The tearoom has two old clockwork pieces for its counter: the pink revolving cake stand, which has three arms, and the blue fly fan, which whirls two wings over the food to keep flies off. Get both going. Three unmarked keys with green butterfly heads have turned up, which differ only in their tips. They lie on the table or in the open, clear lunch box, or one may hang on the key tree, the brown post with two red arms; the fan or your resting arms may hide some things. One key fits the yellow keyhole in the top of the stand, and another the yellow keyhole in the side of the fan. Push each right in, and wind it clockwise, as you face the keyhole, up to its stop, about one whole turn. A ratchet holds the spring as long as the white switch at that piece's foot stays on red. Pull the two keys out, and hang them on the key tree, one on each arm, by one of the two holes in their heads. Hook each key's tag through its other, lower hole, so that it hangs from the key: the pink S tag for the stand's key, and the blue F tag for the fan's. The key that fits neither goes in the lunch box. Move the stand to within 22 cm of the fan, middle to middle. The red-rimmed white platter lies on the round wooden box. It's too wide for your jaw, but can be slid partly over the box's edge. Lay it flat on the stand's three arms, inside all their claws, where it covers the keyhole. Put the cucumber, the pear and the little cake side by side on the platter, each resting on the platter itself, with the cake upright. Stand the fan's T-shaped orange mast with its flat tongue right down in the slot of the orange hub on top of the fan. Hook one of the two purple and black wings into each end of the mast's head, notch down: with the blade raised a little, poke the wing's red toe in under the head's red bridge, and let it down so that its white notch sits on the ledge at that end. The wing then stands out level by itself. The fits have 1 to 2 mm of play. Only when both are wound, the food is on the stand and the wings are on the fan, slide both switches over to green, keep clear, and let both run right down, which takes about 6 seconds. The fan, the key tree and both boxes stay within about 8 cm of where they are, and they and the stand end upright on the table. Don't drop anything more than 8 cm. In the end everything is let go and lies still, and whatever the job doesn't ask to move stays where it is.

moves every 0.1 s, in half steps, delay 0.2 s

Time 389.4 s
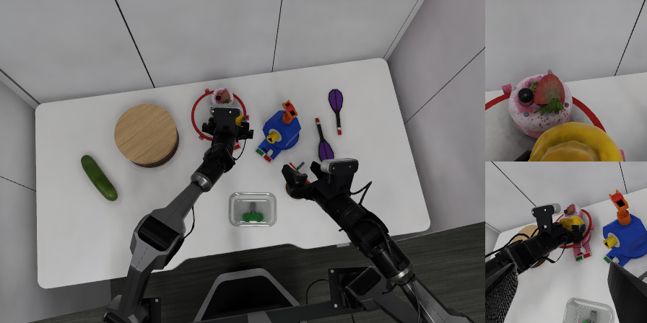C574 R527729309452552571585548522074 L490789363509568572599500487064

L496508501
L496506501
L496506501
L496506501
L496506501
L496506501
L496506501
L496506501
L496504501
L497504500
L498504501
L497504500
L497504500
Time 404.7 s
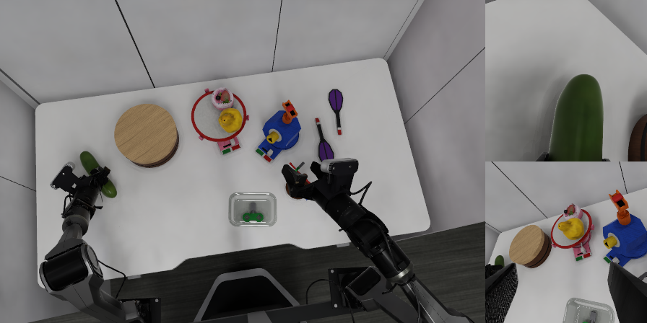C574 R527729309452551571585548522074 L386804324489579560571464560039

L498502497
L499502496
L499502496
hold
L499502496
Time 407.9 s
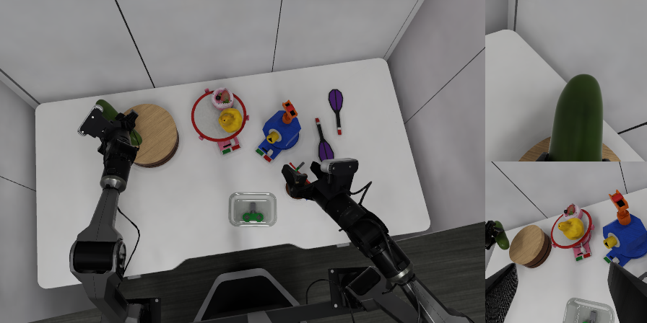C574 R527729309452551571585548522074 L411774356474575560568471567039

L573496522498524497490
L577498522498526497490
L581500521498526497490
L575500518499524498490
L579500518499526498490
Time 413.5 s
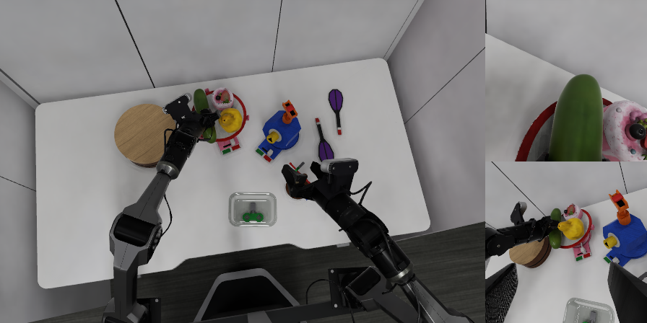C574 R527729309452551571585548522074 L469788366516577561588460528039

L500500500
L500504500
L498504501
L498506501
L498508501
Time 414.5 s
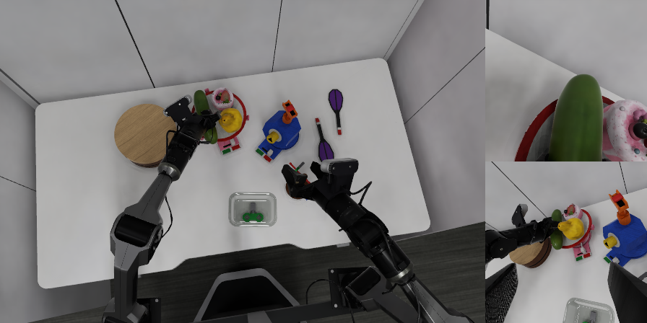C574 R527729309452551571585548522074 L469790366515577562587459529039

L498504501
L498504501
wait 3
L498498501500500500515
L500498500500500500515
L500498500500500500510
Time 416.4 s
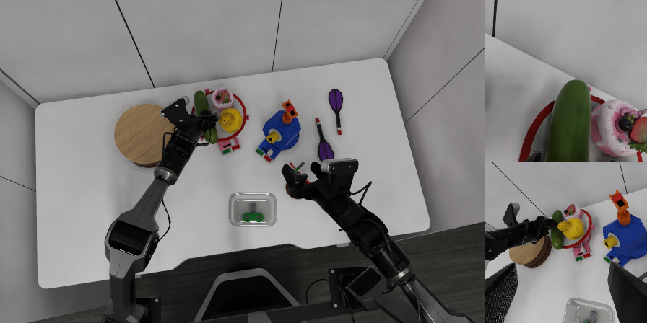C574 R527729309452551571585548522074 L468782362515576563587459528052

L497486482
L497496487
L498500491
L498500491
L498500491
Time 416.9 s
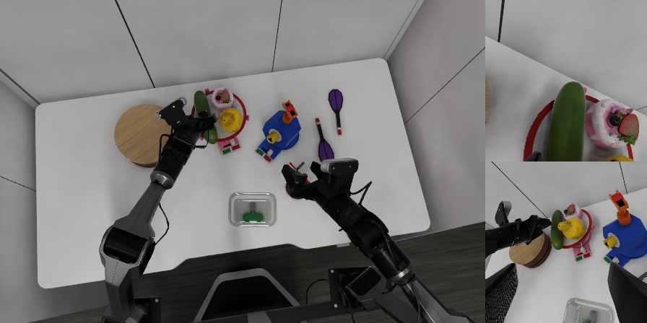C574 R527729309452551571585548522074 L467778359515576563587459529052

L498500491
L500500493
L500500493
L500500493
L500500493
L500500493
L500500493
L500498493
L500500493
L498498494
L499500496
L499498496
L499498496
L499498496
L499498496
L499498496
L499498496
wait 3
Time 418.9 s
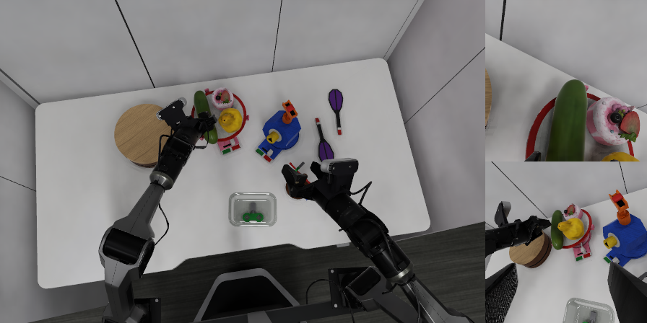C574 R527729309452551571585548522074 L467778359515577563587460529052

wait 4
R505516516498502494491
R510530533494506489491
R520560563489508476482
R526580583484510469482
R539602596481508462482
R547612600478508459482
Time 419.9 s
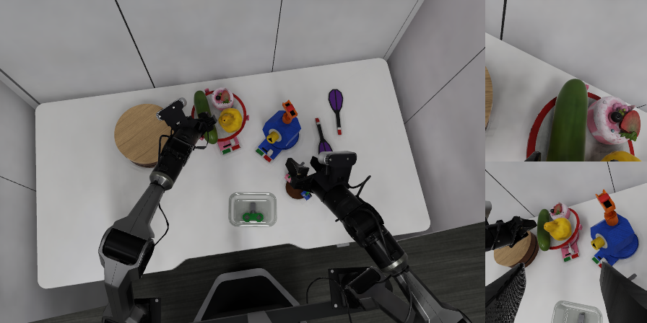C574 R531738318462560570591539516052 L467778358515577562587460529052

R556618599478504459485
R559618596480500460493
R567618594482496463500
R571616592483496468500
R575616588486494473500
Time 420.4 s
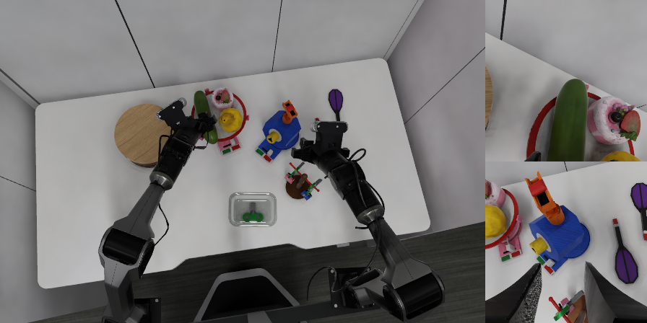C574 R542764338484579559599515508033 L467778358515577562587460529052

R576616586487494477500
R580612585489496483500
R582610583493498488500
R580600578497502492500
R575592571500504497500
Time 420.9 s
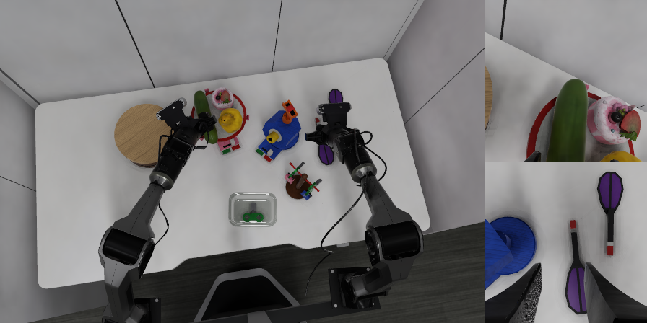C574 R560789355496587549599499510033 L467778358515577562587460529052

R563572560501508502500
R555558551501508502500
R536538538502508503500
R525526529504506502500
R512510516
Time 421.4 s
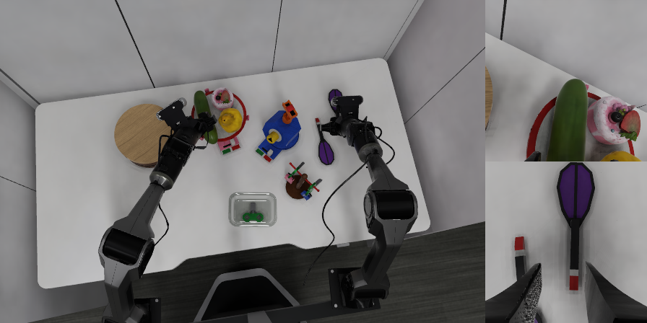C574 R573806366499588548600497506033 L467778358515577562587460529052

R506502511
R502496506
R499494506
R500496503
R500496503
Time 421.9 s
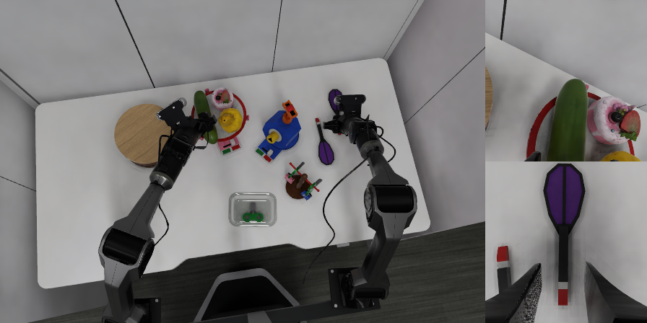C574 R574808368500587549600498505033 L467778358515577562587460529052

R500496503
R500496503
R500496503
R500496503
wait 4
R501516512
R500534523
R501546527
R499548526
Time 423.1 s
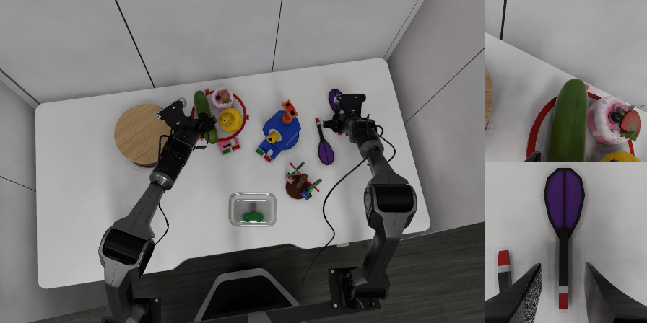C574 R574809370499587550600498504033 L467778358515577562587460529052

R500540520
R499530516
R500518510
R499510506
R498504501
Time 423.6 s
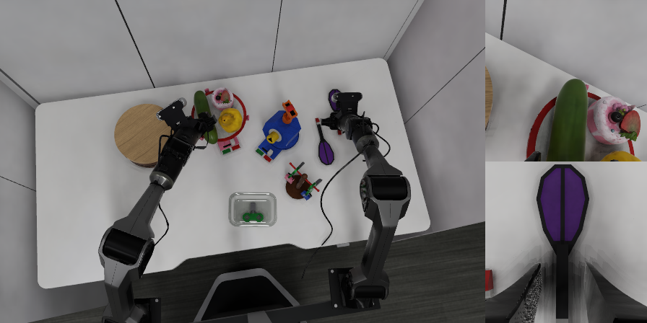C574 R574817374499587550600498504033 L467778358515577562587460529052

hold
hold
hold
hold
R499504498
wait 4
R499502498500500500467
R499502498500500500467
R499500498500500500481
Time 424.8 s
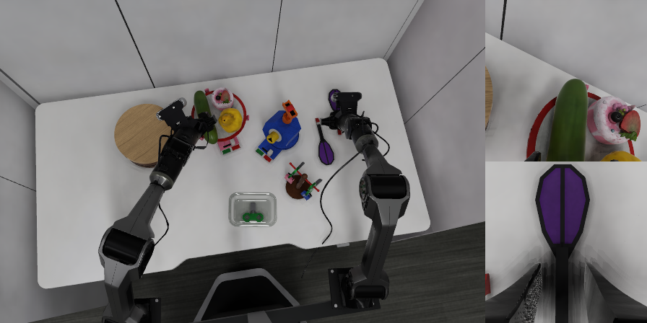C574 R574817374499587550600498504019 L467778358515577562587460529052

R499502498498500501491
R499502498498500501491
R500502497500500500491
R500488497
R500474497
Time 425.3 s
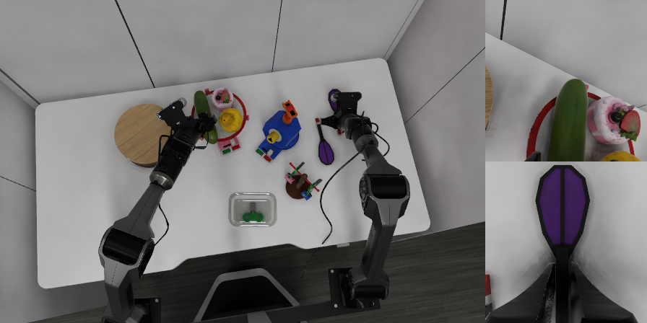C574 R574817374499587550600499504010 L467778358515577562587460529052

R499468496
R499462496
R500470497
R499480498
R499486498
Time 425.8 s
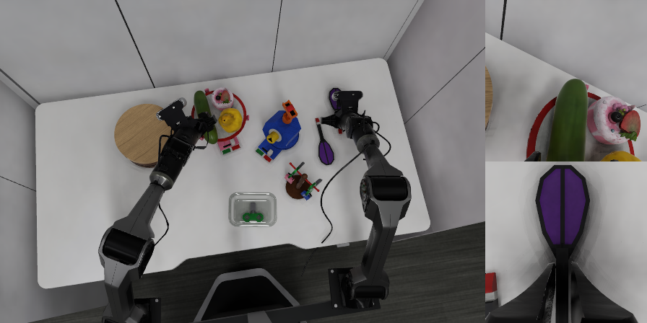C574 R574814374499587550600499504010 L467778358515577562587460529052

R500488497
R499488498
R499488498
R500488500
R500488500
R499488498
R499490498
R500490497
R500490497
R499490498
R499490498
R500490497
R495470504502504503491 L505480506511506504538
R487450510506506508491 L511460514523514507538
R472410519515508516491 L542424516540524507524
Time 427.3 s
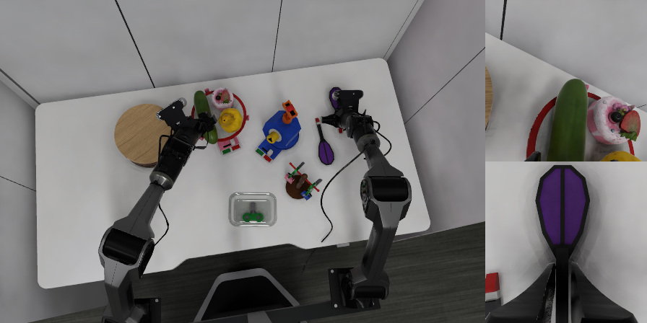C574 R574813374499587550600499503010 L467778358515577563587460529066

R459380529521510521491 L571396516555534506500
R443356531528506524491 L610390502558540496500
R429344529531500521491 L634394488556542487500
R419342522533492517491 L651424470547544479500
R412344517535486513491 L658450457539544475500
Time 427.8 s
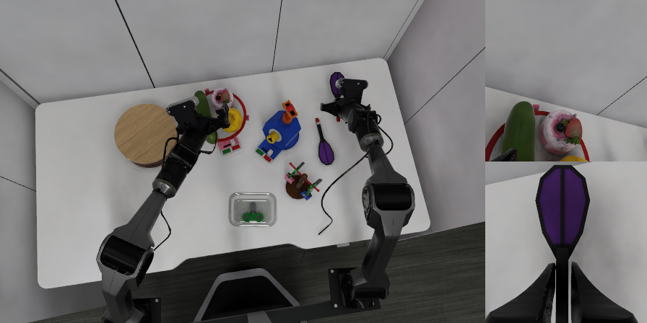C574 R567792381493578562599511499010 L482761360530554578590456496090

R405348510537480509491 L647488448533544480500
R402350507539476505491 L630516446528542484500
R394352500541474501491 L599540449522538493500
R390356494541472501491 L579546452518536501500
R381380483535470496491 L555534460515528503500
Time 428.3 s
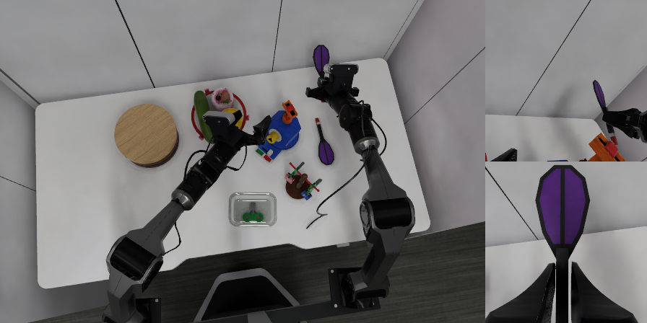C574 R548764384479560577598516514010 L510757350559531575577450460090

R378402473531466491491 L540520467511522501500
R389448464519466485491 L524510479507514500500
R404482460511466479491 L513508490503508500500
R433508466505472481491 L508508497
R457522470502478483491 L506508498
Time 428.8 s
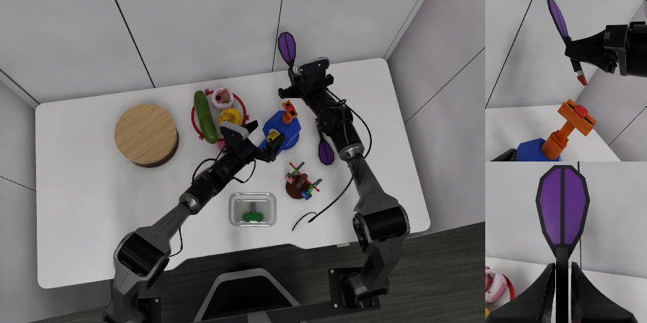C574 R525749380464548580592505538010 L517761344568527568572455447090

R479532479499488488491 L506508498
R492534483498494494491 L506508501
R497520490 L506508501
R498508494 L506508501
R498500497 L504508499
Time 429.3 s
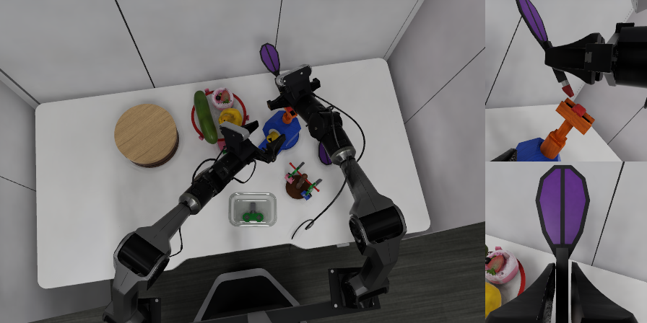C574 R520755376461551577589499546010 L517761344568528568572456446090

R498498497 L504506499
R496498495 L504504499
R498498494 L504504499
R499498496 L504502499
R499500496 L504502499
R499498496 L504502499
R496498495 L503502500
R496500495 L504502499
R498500494 L503502500
R499500496
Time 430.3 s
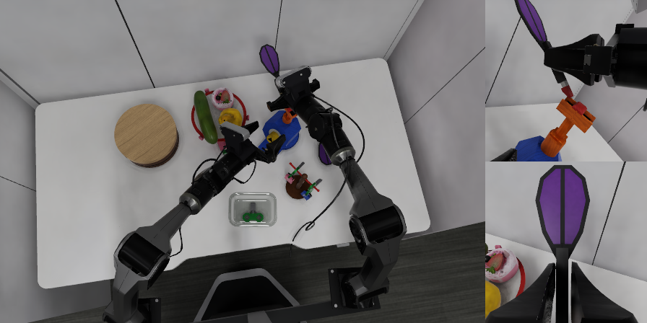C574 R520755376461551577589498546010 L517762343568528568572455446090

R499500496
R499498496
R498498494
R496498495
R496498495
R499498496
R499498496
R495498494
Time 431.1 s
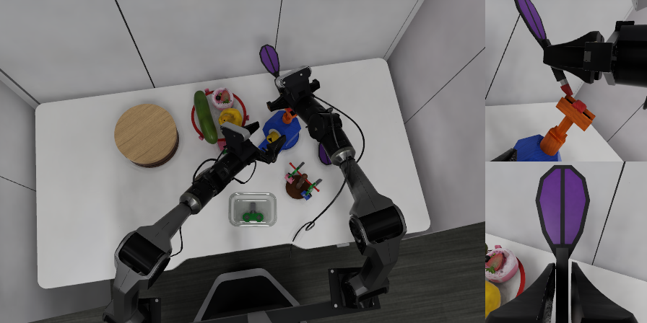C574 R520755376461551577589498546010 L517762343569528567571455446090

R491498492
R494502492
R495504494
R498504494
R498500494
R496500495
R496500495
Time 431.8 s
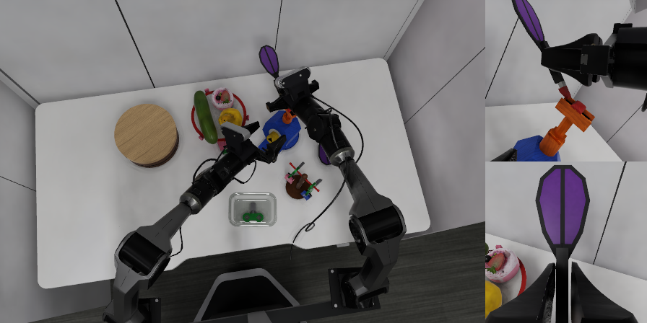C574 R520755376461551577589499546010 L517762343569528567571455446090

R496500495
R496498495
R496500495
R496500495
R496500495
R496500495
R496500495
R498500494
R499498496
R500496497
R499494498
R499494498
R500496497501498502491
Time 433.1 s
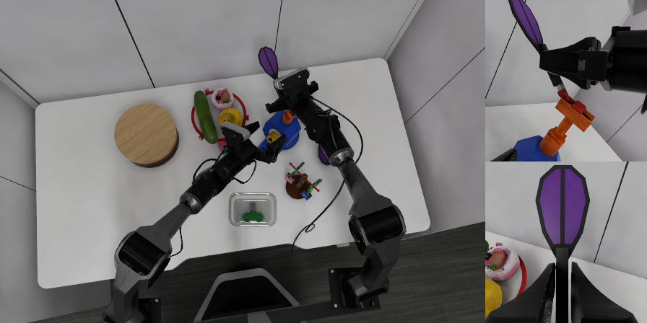C574 R519756376461551576588498547010 L517762343569528567571455446090

R502500499
R502502499
R502504499
R502506499
R502508499
R503508498
